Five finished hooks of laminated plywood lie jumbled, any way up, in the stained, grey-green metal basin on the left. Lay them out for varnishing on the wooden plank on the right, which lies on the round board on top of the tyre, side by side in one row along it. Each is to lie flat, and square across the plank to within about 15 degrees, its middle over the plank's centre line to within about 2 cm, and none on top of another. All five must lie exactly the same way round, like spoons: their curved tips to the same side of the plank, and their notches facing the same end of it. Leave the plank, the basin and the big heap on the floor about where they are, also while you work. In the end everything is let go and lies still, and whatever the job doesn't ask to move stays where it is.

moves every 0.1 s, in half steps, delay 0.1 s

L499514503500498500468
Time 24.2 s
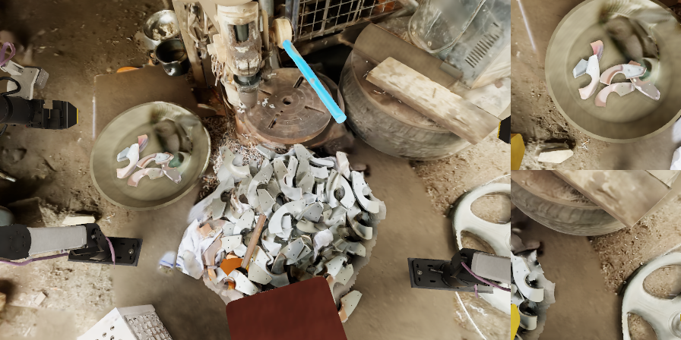C566 R643641329505587549600499492094 L372641347503587549600501491094

L498528505500498500468
L497554510499486498483
L494566513501474497500
L492574518503454497500
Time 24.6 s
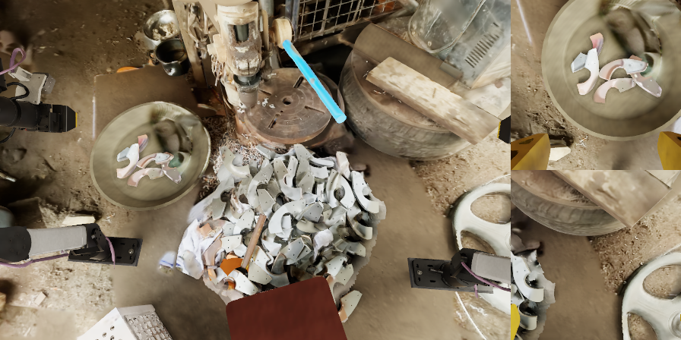C566 R643641329505587549600499492094 L372648346503589545600500494063

L489574526506440498500
L484578530506424498500
L481584533506414498500
L479588532505406496500
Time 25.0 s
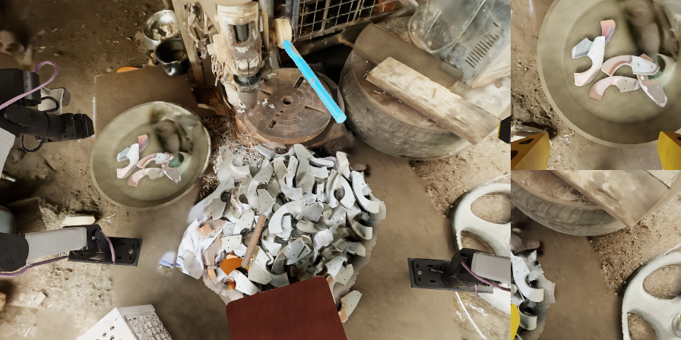C566 R643641329505587549600499492094 L372663348493591540598499519063

L477594533505404496500
L476598531503402497500
L477598529503402497500
L479598528504402499500
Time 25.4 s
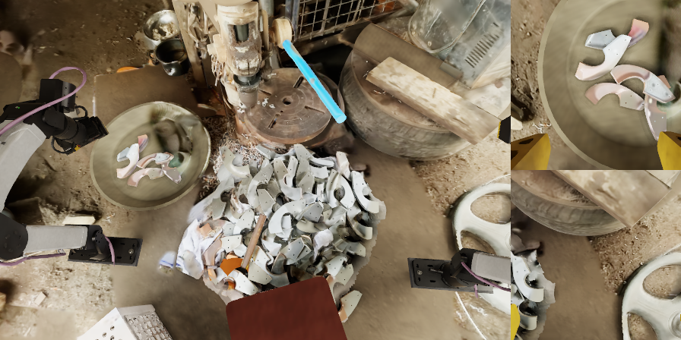C566 R643641329505587549600499492094 L371680351479593530581499558063

L479598523504402499500
L480600519502402499500
L481602516499404498500
L483600511499408498500
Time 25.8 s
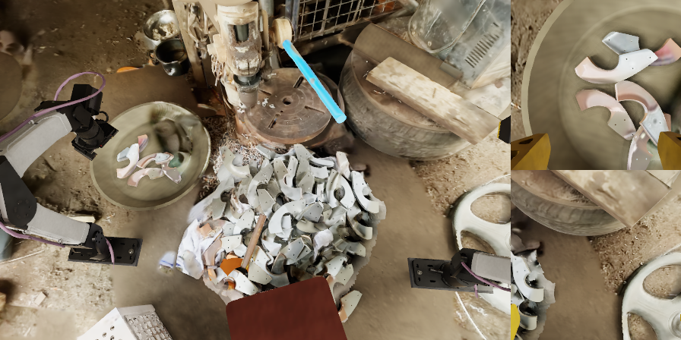C566 R643641329505587549600499492094 L369697355471594515547500588063

L483594511499410498500
L484580515503418501500
L483572516503426501500
L480566510501440502500
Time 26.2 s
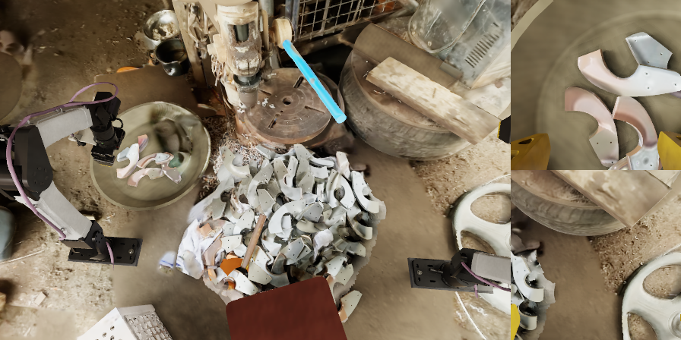C566 R643641329505587549600499492094 L369714357469595500510503599063

L480564504500454500500
L482550499500468500500
L483538496500480500500
L488522492498488501500
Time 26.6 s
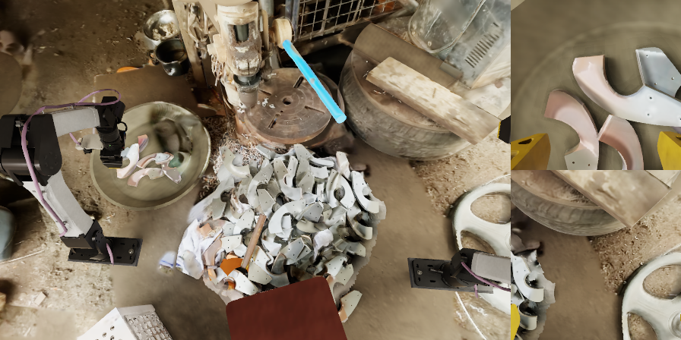C566 R643641329505587549600499492094 L366724359470595496488501599063

L490516487494492500500
L494512479491494499500
L493512477489496500500
L493510477489496500500
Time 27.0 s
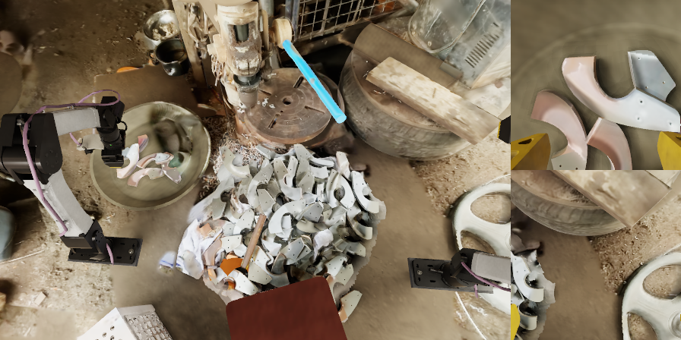C566 R643641329505587549600499492094 L366725361470595498486498599063

L493510477489496500500
L495508476489498500500
L498504479491498499500
L500502483494500500500
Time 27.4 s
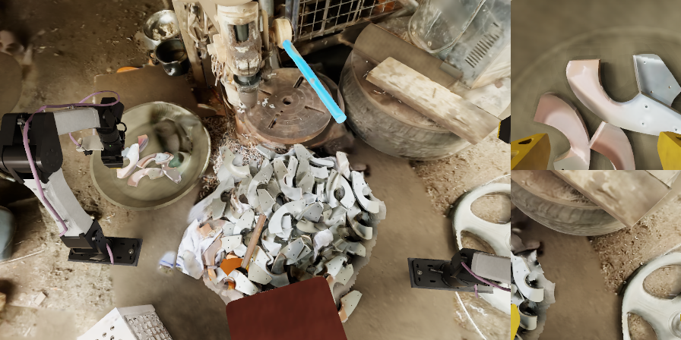C566 R643641329505587549600499492094 L365726359470595495484500599063

L500502489
L500500494
hold
hold
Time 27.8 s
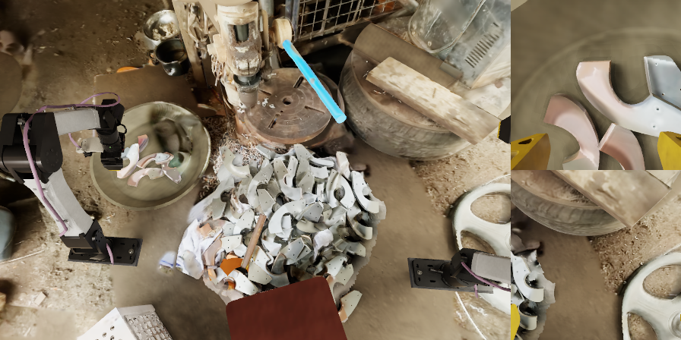C566 R643641329505587549600499492094 L365726357470595493484503599063

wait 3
L498504501
L497510497
L496514495504500500500
L495516498507500501500
L494516502509500501500
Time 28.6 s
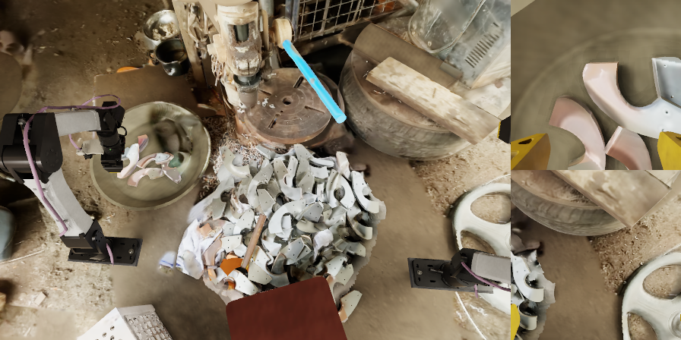C566 R643641329505587549600499492094 L365728355470595491484504599063

L496510510512500502500
L494510513512500502500
L493510514514500503500
L492510512514500503500
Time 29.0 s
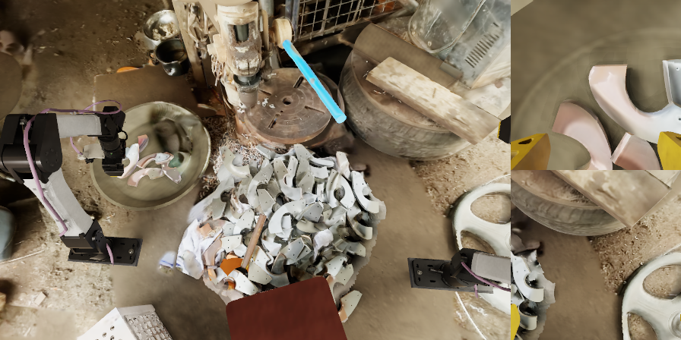C566 R643641329505587549600499492094 L365731354470595492484503599063

L492510512514500503500
L491508515515500505500
L490508517517500504500
L489508515517500504500
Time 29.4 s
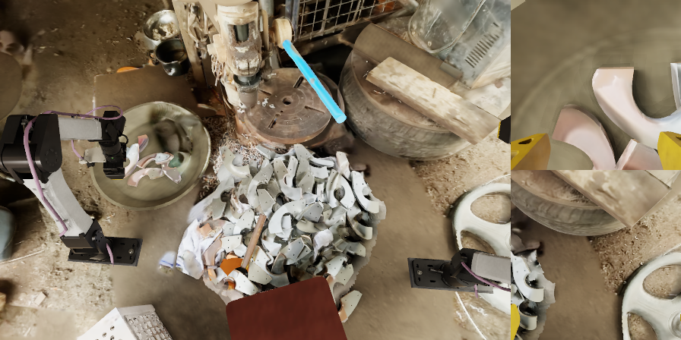C566 R643641329505587549600499492094 L364734352470595494483501599063

L489506515517500506500
L488506518517502506500
L489504520517502506500
L489504522517502506500
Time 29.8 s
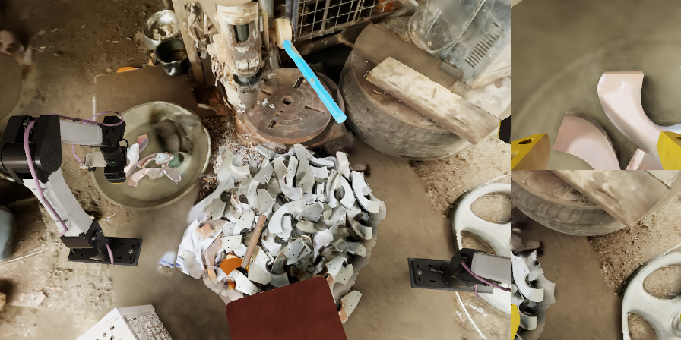C566 R643641329505587549600499492094 L364737350470595497483497598063

L489500522516500507500
L488500524516502507500
L486502523516500507500
L487506520516500507500
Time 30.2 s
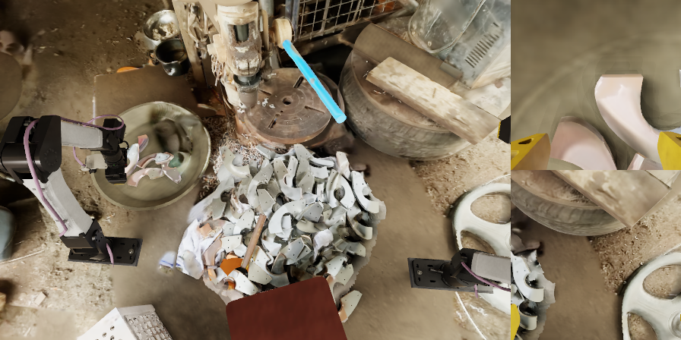C566 R643641329505587549600499492094 L363739351469595501482493598063

L486510519513500506500
L486512519513502506500
L486514519513502506500
L485516517511502506500
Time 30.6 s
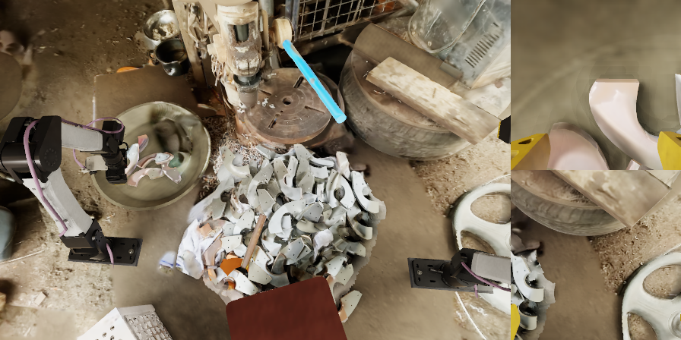C566 R643641329505587549600499492094 L362741351469595505482489598063

L485516517511502506500
L486516519511502506500
L487512516511502506500
L487512516509502507500
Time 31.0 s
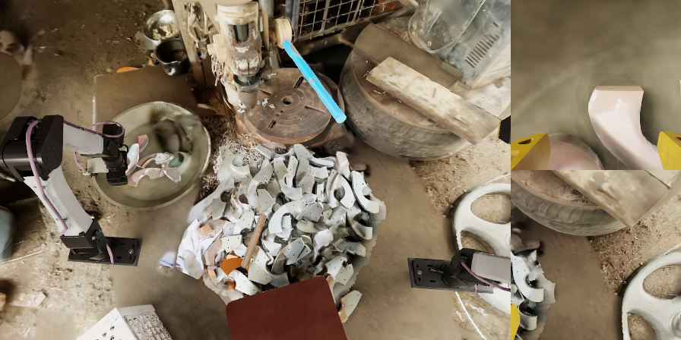C566 R643641329505587549600499492094 L361744351468594507481486597063

L486512519509502505500
L486514519507502506500
L485516517507504506500
L485514517506504504500
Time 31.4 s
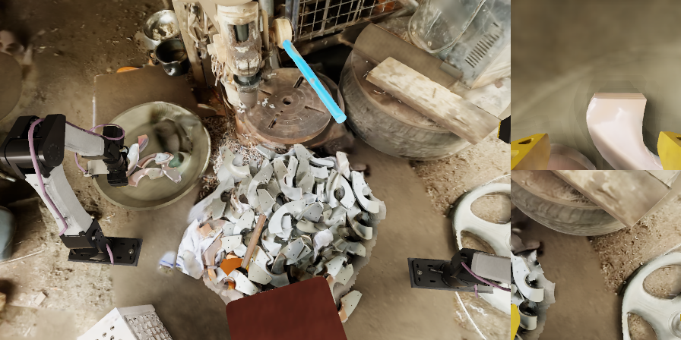C566 R643641329505587549600499492094 L360746351468594508481485597063

L485514517506504504500
L485512517506502504500
L489514515506504504500
L490514517506504504500
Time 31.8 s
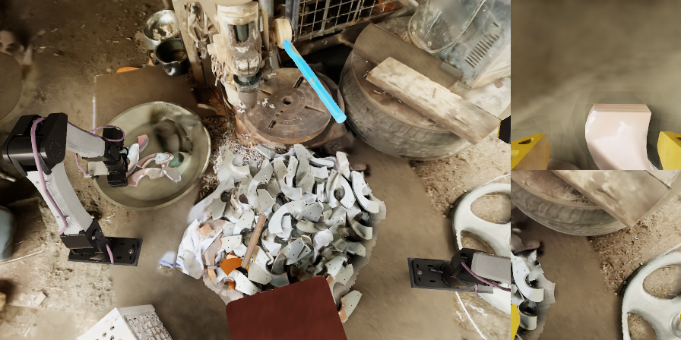C566 R643641329505587549600499492094 L359748352467594508481485597063

L488514518506504504500
L490508517504502505500
L492502516506502504500
L493498520506502504500
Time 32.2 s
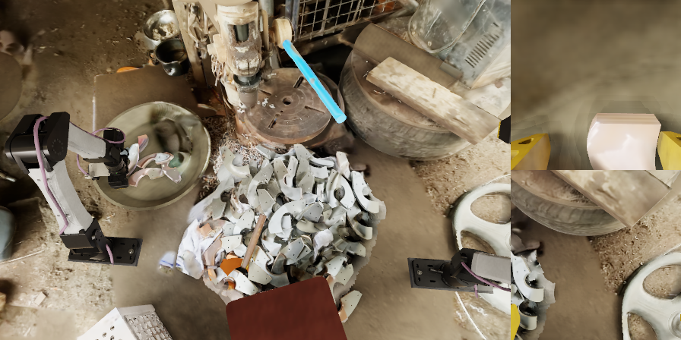C566 R643641329505587549600499492094 L358751351467594508481485597063

L493498520506502504500
L492498518506502504500
L493498520506502504500
L494496517506502504500
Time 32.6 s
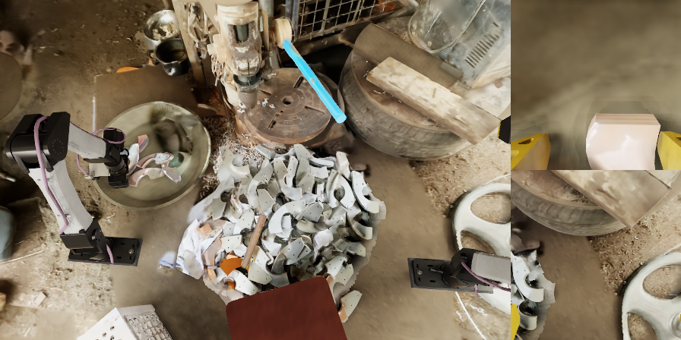C566 R643641329505587549600499492094 L358751352467594509482485597063

L495496515
L497496508
L498498505
hold
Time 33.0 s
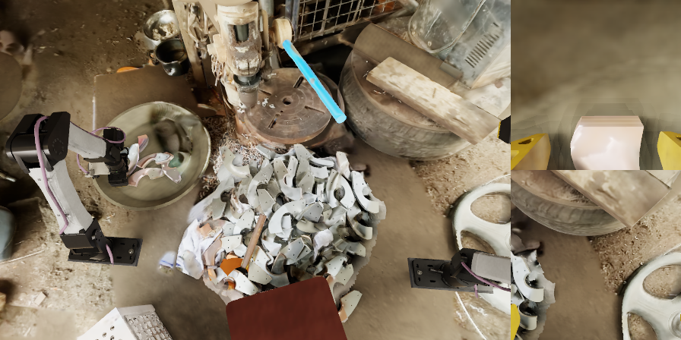C566 R643641329505587549600499492094 L358751354466593511483482597063

hold
hold
hold
hold
L501500497498500501460
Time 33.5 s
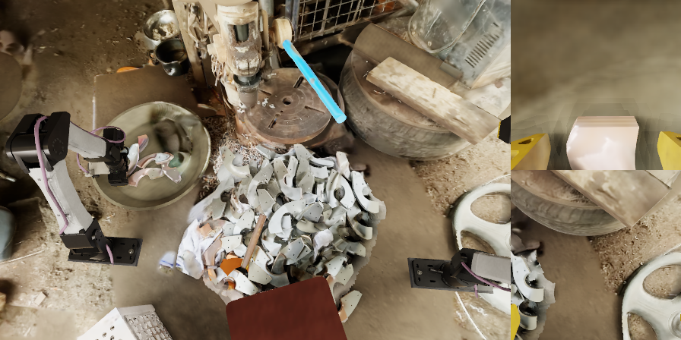C566 R643641329505587549600499492094 L357750354466593511483482597063

L501500497500500500460
L501500497500500500460
L501500497500500500463
L501500497499500498463
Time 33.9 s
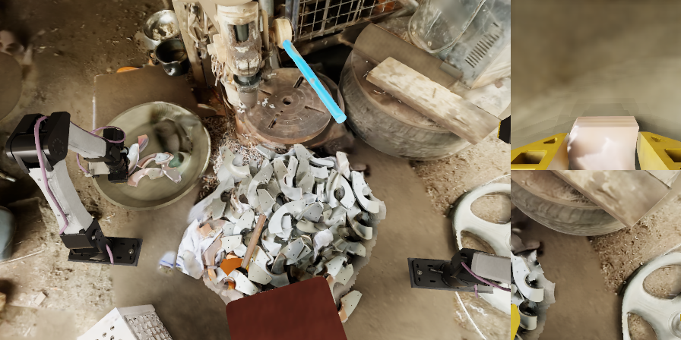C566 R643641329505587549600499492094 L357750354466593511483482597039

L501500497500500500463
R488502498500500500483 L501490497
R476506495500500500483 L501482497
R455510490500498500490 L501466497
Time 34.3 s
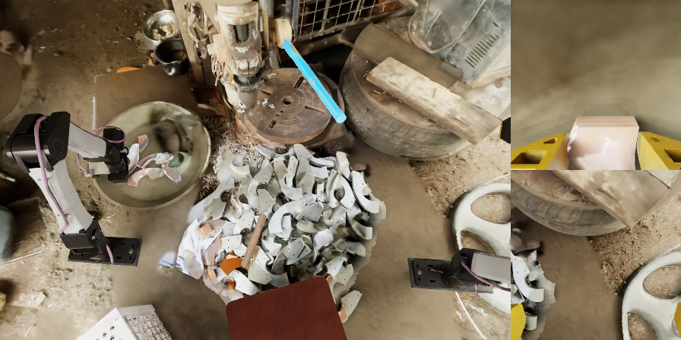C566 R643641329505587549600499492083 L357750354466593511483482597039

R436512485 L501450497
R415514481506496500500 L503430501
R403516479507496501500 L503420501
R389522476510492503500 L511412496500504500490
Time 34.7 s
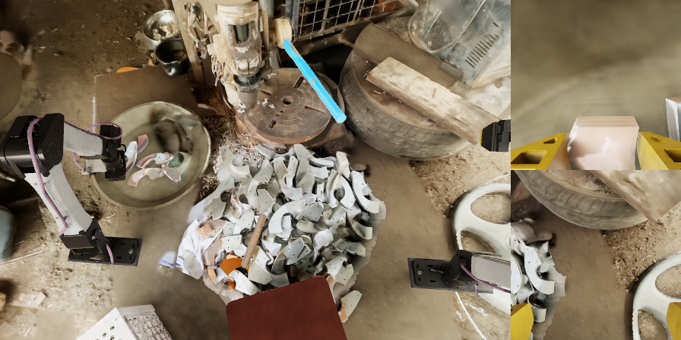C566 R630644326502588548600499498078 L357744354466593512483482597039

R379522478512490504500 L518406491497508499490
R373526478515486505500 L538404487496522500490
R371524481517486506500 L556404484496534500490
R373522484517488506500 L576414480496550500490
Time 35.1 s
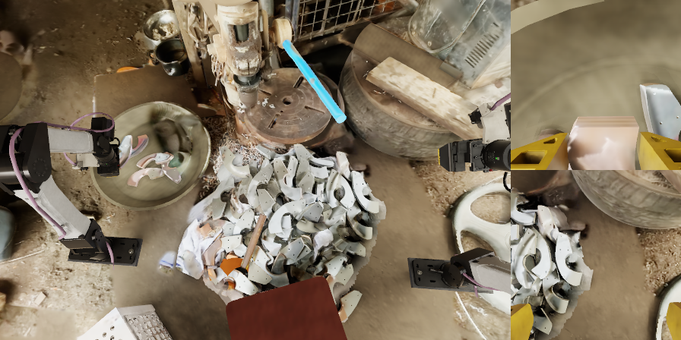C566 R608649320493586550599499514078 L360731353466593514487481597039

R370520488520488507500 L586428474494558500490
R369520490520488507500 L595442464491566499490
R365524492518488508500 L603450461489572500490
R363526493518486508500 L611450460490578497490
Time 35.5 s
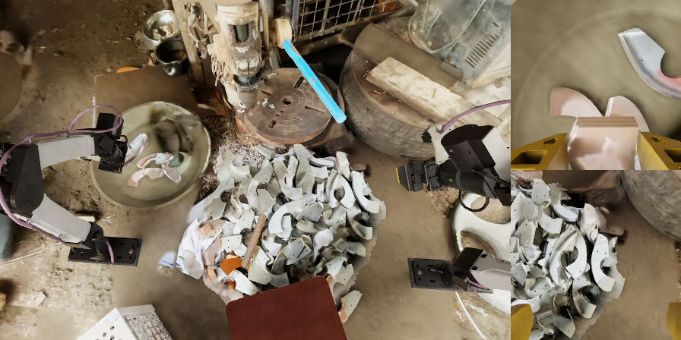C566 R585654315483583553595500530078 L373719351469592523517482597039

R359524492518486508500 L616450462492582497490
R357522489519484510500 L620452460492582497490
R355522489519482510500 L622454459491582499490
R353520488517480510500 L622456459491582499490
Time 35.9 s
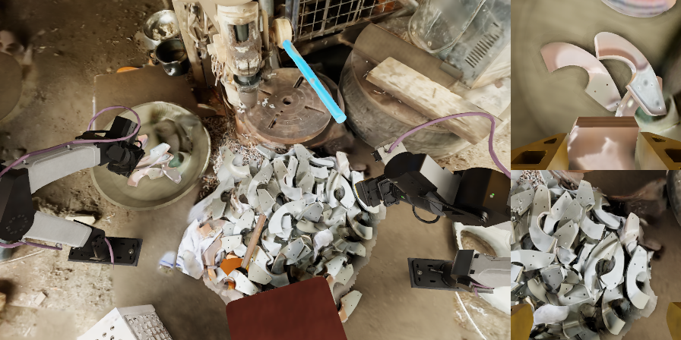C566 R562661311475580554590498544078 L391711346480593530555485582039

R350516487518478512500 L622450466494582496490
R346510487519476514500 L625442473498582494490
R341502485519474516500 L628438474497584493490
R336500484519472516500 L631440471497584493490
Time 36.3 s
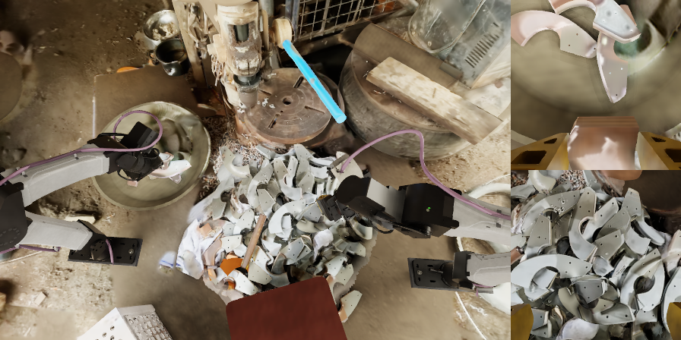C566 R540668306467578553583497556078 L409706340491594532584490553039

R336502484520472513500 L630442469495584493490
R338506483520472511500 L630448465494584496490
R341508480518470512500 L630452465492586497490
R351508483517474510500 L628456464492584497490
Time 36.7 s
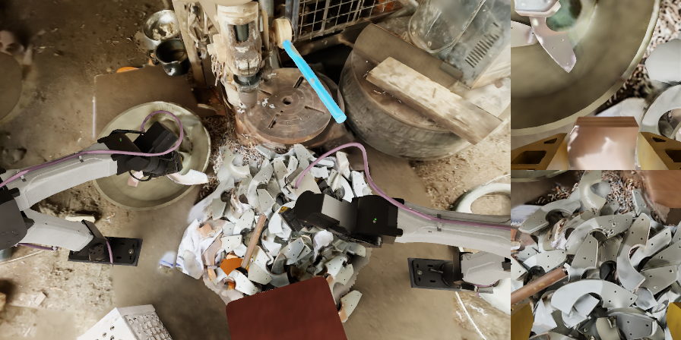C566 R515673303456574552573496568078 L428698336505595531599490514039

R360510483515478511500 L625456462494582496490
R374510486510484509500 L621460462494568496490
R389512491507488508500 L619464463494556496490
R413516498507492506500 L603484471495538493490
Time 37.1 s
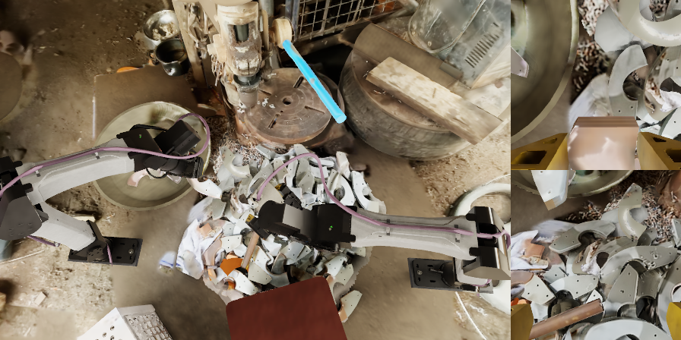C566 R495678300449570551566494575078 L447693332515596525597491477039

R432520504506494504500 L584504479495524493490
R453520506 L553516487495512493490
R463516509 L542516496497508493490
R474506506 L535500501500506489490
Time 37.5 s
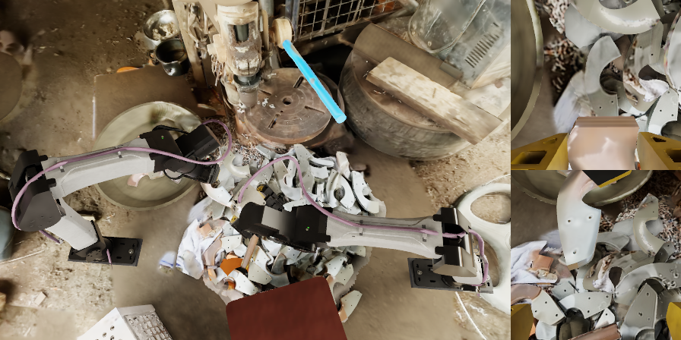C566 R486682301448569551564493576078 L456696330515597521594493466039

R480498504 L534490499501504487490
R484494502 L532486498501504487490
R484494502 L529486497501504487490
R484494502 L526486496500504489490
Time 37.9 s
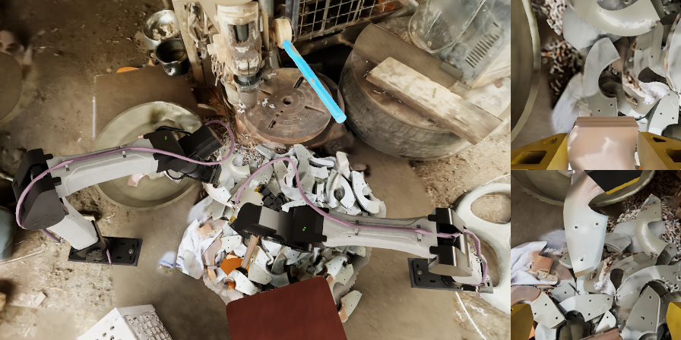C566 R485683301448568551564493576078 L457697330515597521594492466039

R486496502 L526488496500504489490
R488496503 L522488495500504489490
R494500502 L519488499501502491490
R496502501 L512490502500502494490
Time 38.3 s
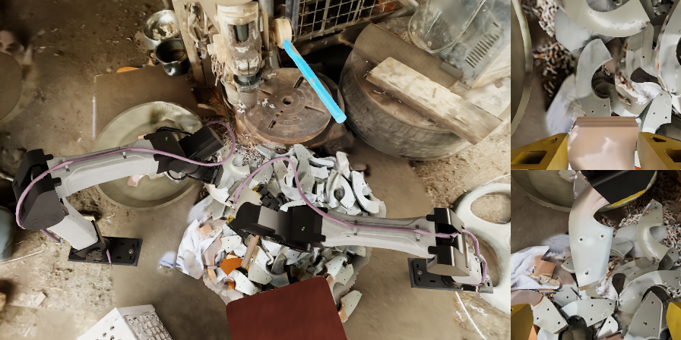C566 R483682302446567551564493577078 L459696329519596520593489464039

L507490501
L503494501
hold
hold
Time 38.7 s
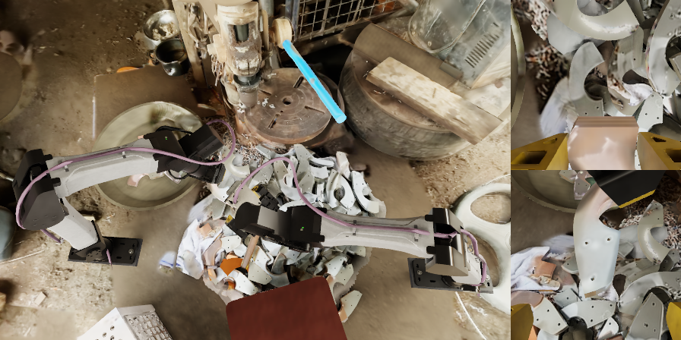C566 R483682302446567551564493577078 L461695329521596520592487464039

hold
R490508506
R478516515
R469530524497500499500
R471538529
R479538532
